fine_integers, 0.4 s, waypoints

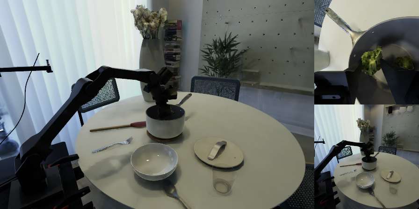R 598 71 115, 53 16 -83, -39 -82 -41, 39. Camera 104 -575 488, 52 76 -39, 83 -56 -1
59840,7113,11526,-26467,7259,-7025,3888

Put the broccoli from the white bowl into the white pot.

61010,7196,6258,-26447,7261,-6987,3287
